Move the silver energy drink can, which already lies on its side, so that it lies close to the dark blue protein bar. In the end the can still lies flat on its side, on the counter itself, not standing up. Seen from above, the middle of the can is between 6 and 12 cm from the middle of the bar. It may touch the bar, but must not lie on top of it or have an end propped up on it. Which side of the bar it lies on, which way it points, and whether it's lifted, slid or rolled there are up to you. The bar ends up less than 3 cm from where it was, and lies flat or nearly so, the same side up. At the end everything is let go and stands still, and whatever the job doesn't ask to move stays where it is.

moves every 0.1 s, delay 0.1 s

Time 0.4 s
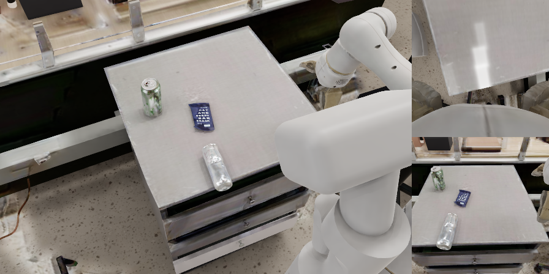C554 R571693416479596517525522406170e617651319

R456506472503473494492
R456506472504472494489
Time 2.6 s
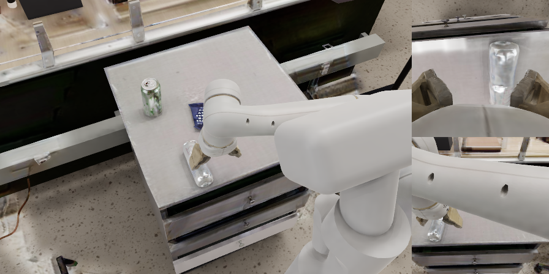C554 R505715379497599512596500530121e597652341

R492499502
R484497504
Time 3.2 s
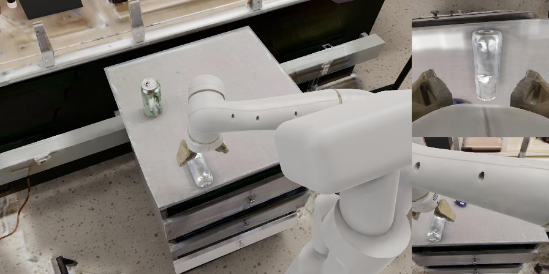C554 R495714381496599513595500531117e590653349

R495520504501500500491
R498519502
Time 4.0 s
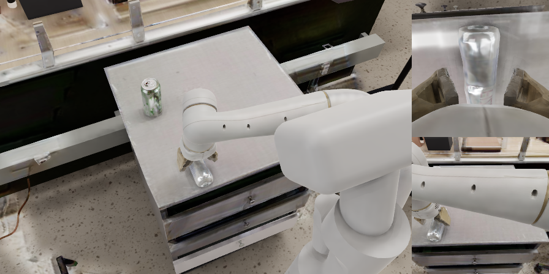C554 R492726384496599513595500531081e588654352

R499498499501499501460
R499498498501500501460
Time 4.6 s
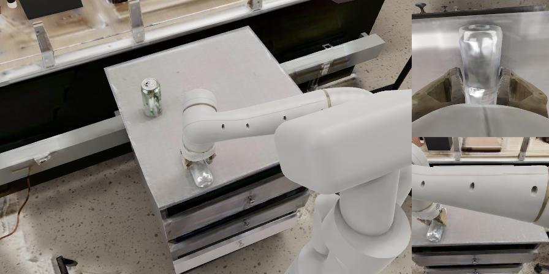C554 R492726384496599513595500532051e587653351

hold
R503491504
R504483508
R510478522500502500490
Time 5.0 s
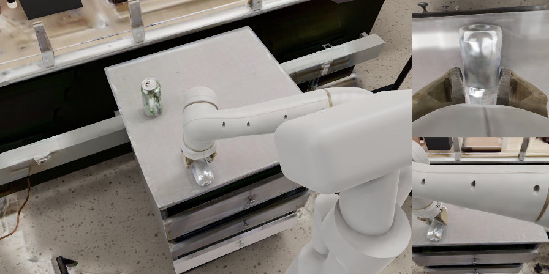C554 R493723385496599513595500532051e588653351

R517477534
R522483544500504501490
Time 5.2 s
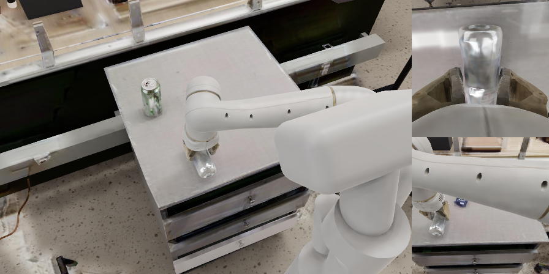C554 R495719390496599513595500532051e589653351

R524489548500504500490
R527495550500504499490
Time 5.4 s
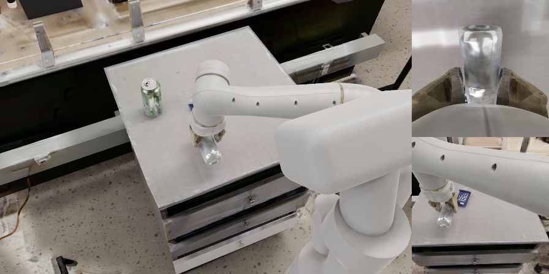C554 R500715398496599514595500530051e590653351

R526500551500504500490
R527505551499504500490
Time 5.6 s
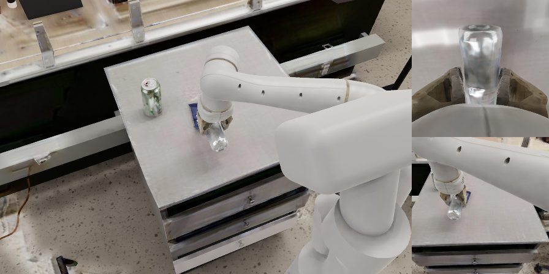C554 R505714408496599514596500528051e591654353

R527508551499504500490
R524513546500504500490
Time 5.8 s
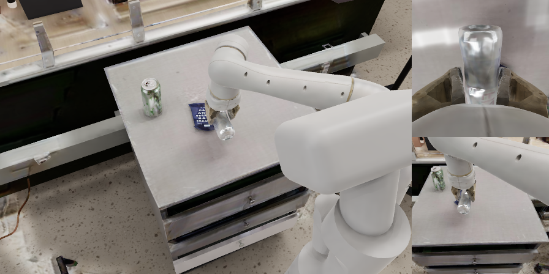C554 R511714418496599514597500526051e592655354

R521516540500504499490e495501508
R514516528e494500505
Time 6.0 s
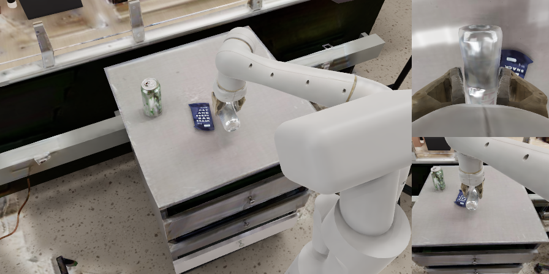C554 R516716427496599514597500523051e592655356

R506514516
R501509506
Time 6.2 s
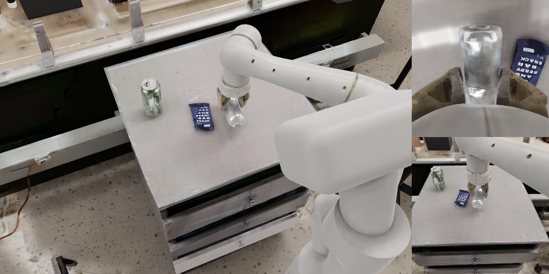C554 R519720433497599514598500522051e591655357

R502505502
R501502501
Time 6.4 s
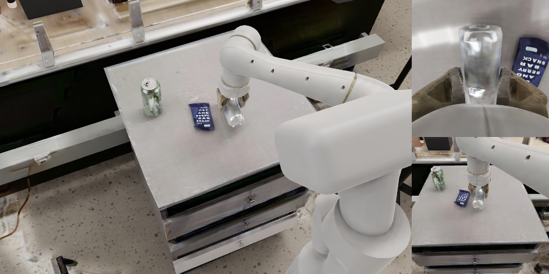C554 R519720433497599514598500522051e590656358

R501502501
R500502501
hold
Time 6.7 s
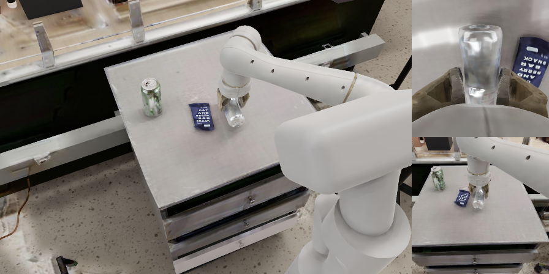C554 R519721433497599514598500522051e590656358

hold
hold
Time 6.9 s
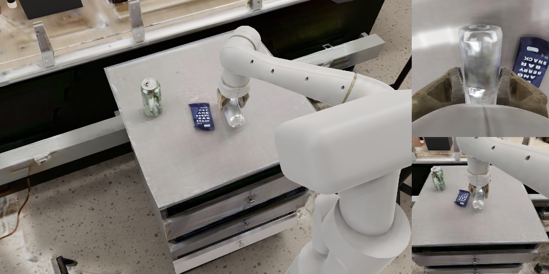C554 R519721433497599514598500522051e590656358

hold
R500505500
R500509500
R500510500
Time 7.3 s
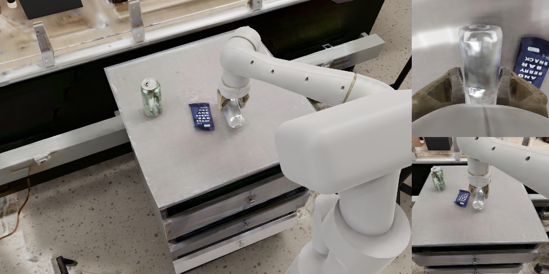C554 R519722434497599514598500522051e590656358

R499509500
R500507499
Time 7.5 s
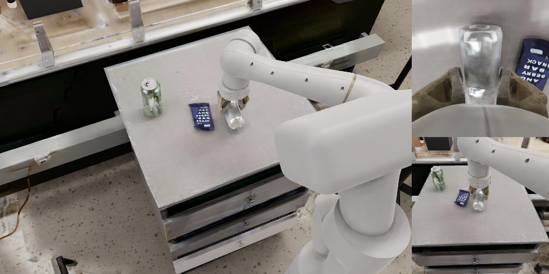C554 R519725434497599514598500522051e591656358

R500506499
R499503500
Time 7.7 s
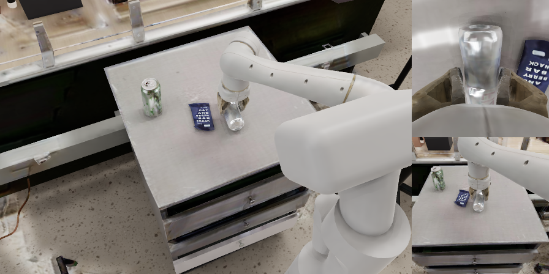C554 R520726434497599514598500522051e591656358

hold
hold
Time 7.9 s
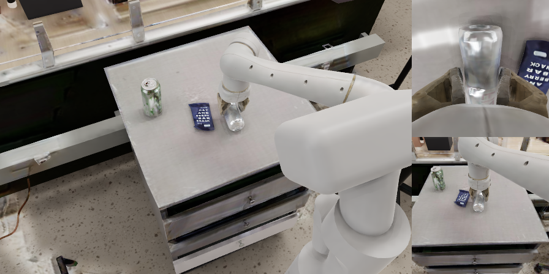C554 R520726434498599513598499522051e591656358

hold
hold
R499499499500501501532
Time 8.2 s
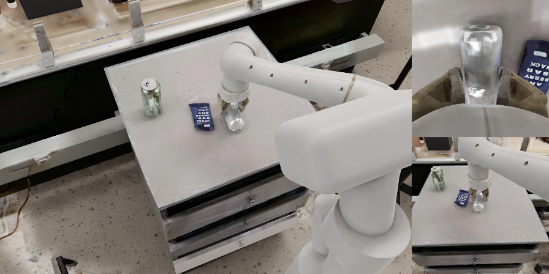C554 R520726434498599514598499522051e591656358

R500498499500501501532
R501492499500500500526
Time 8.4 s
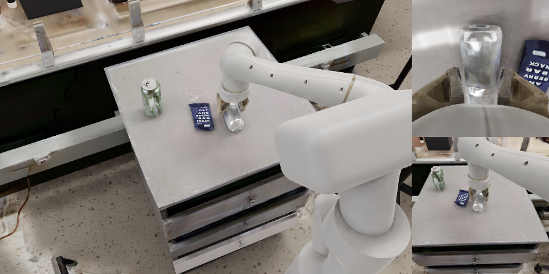C554 R519726434497599514598500521065e591656358

R500486497500500500507
R500475495
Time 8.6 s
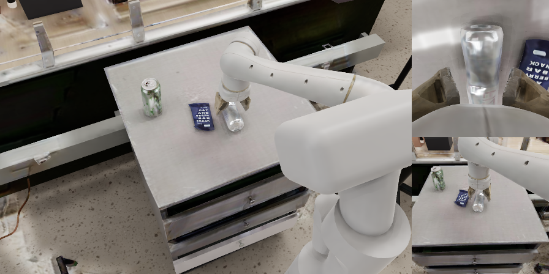C554 R520725433498599514598500521081e591656358

R501468494
R502462491504500502500
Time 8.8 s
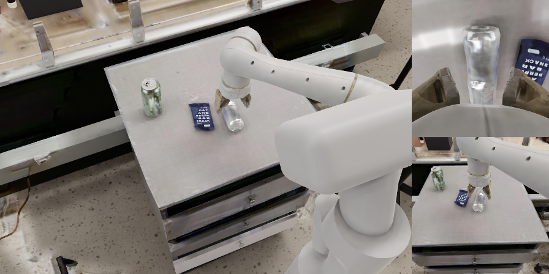C554 R520720432498599513598499521081e591655357

R502459488507500503500
R503465489506500503500
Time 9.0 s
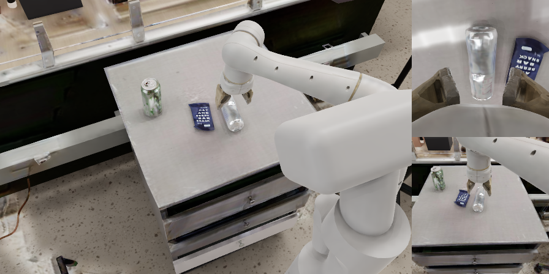C554 R520713431497599516598500521081e592654355

R502474490505499502500
R501487494
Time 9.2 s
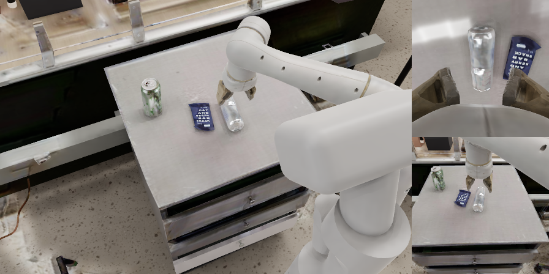C554 R521706429495598520598501521081e594653351

R500494497
hold
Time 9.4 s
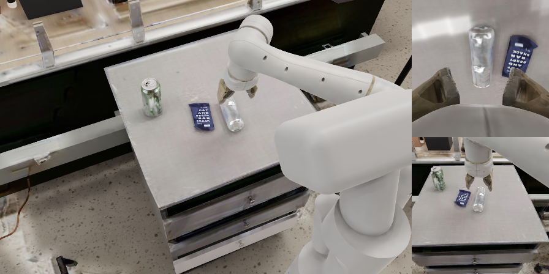C554 R521704428495597522598501521081e595653350

hold
hold
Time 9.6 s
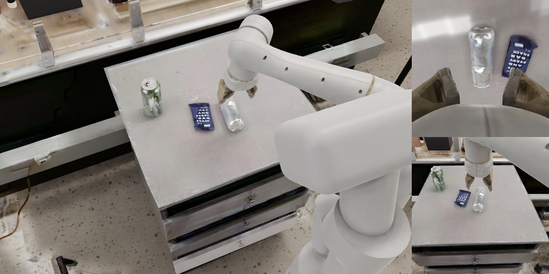C554 R521704428495597522598501521081e595653350

hold
hold
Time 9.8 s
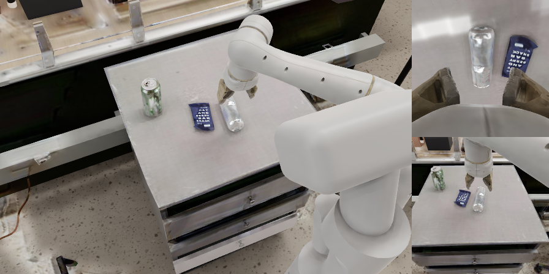C554 R521704428495597522598501522081e595653350

hold
hold
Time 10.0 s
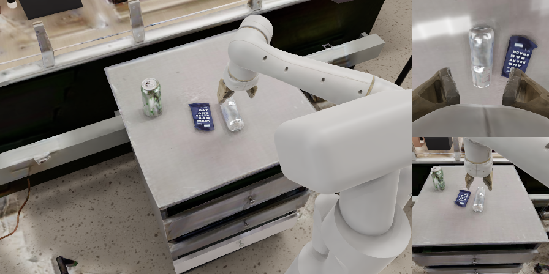C554 R521704428495597522598501522081e595653350

hold
hold
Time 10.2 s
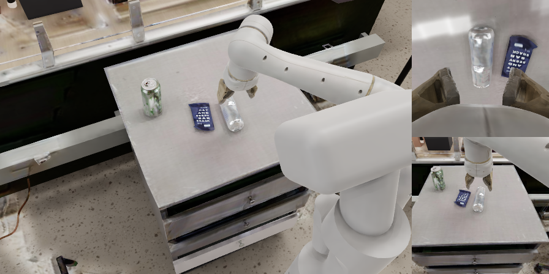C554 R521704428495597522598501522081e595653350

hold
hold
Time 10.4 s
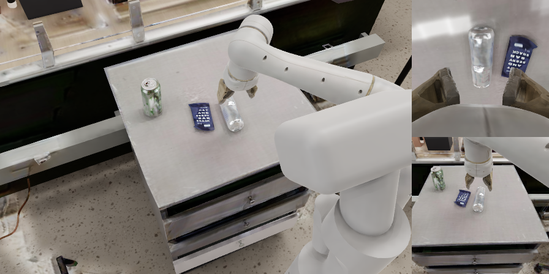C554 R521704428495597522598501522081e595653350

hold
hold
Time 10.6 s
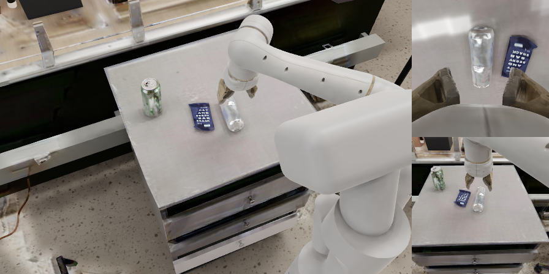C554 R521704428495597522598501522081e595653350

done
